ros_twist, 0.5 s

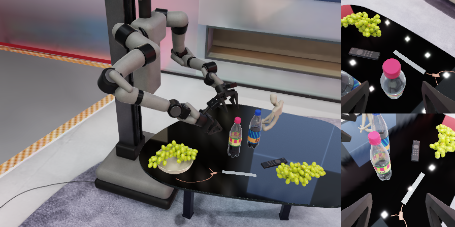R 458 -197 294, 55 61 -57, 75 -66 0, 64. L 486 -4 270, 64 -52 -56, -62 -78 1, 64. Base. Camera 745 -1478 1247, -30 77 -56, 93 37 0

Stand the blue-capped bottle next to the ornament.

right_twist: {linear: {x: 0.000, y: -0.002, z: -0.002}, angular: {x: 0.01, y: 0.01, z: -0.02}}
right_gripper: {position: 0.065}
left_twist: {linear: {x: -0.018, y: 0.019, z: 0.024}, angular: {x: 0.00, y: 0.00, z: 0.00}}
left_gripper: {position: 0.065}
cmd_vel: {linear: {x: 0.000, y: 0.000}, angular: {z: 0.000}}
